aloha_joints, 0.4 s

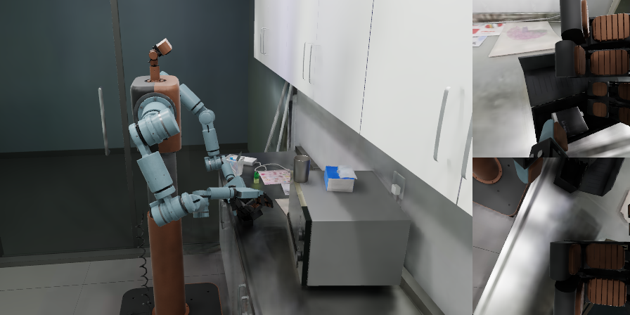R joints 113 -74 2 75 -69 -55 -76, 376 -151 112, -7 -10 -99, -100 8 6, 132, tips -77 -46 123, -120 -195 100, -95 -208 95, -14 -82 61, 5 -92 53. L joints -135 -104 -92 -34 -101 -57 35, 376 14 41, 57 28 -77, 37 -93 -6, 49, tips -73 75 107, -80 134 114, -57 145 113, -12 82 61, 8 92 53. Camera 79 -1831 992, 13 93 -34, 99 -14 0
[-2.356, -1.811, -1.604, -0.595, -1.770, -0.989, 0.607, 0.33, -0.073, 0.075, 0.107, -0.080, 0.134, 0.114, -0.057, 0.145, 0.113, -0.012, 0.082, 0.061, 0.008, 0.092, 0.053, 1.977, -1.292, 0.027, 1.310, -1.212, -0.961, -1.334, 0.91, -0.077, -0.046, 0.123, -0.120, -0.195, 0.100, -0.095, -0.208, 0.095, -0.014, -0.082, 0.061, 0.005, -0.092, 0.053]

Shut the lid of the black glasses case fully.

[-2.486, -1.798, -1.642, -0.870, -1.897, -1.051, 0.741, 0.46, -0.074, 0.072, 0.109, -0.084, 0.143, 0.115, -0.061, 0.155, 0.114, -0.012, 0.082, 0.061, 0.008, 0.092, 0.053, 1.982, -1.318, 0.023, 1.281, -1.208, -0.962, -1.337, 0.91, -0.078, -0.046, 0.123, -0.120, -0.195, 0.100, -0.095, -0.208, 0.095, -0.014, -0.082, 0.062, 0.005, -0.092, 0.053]
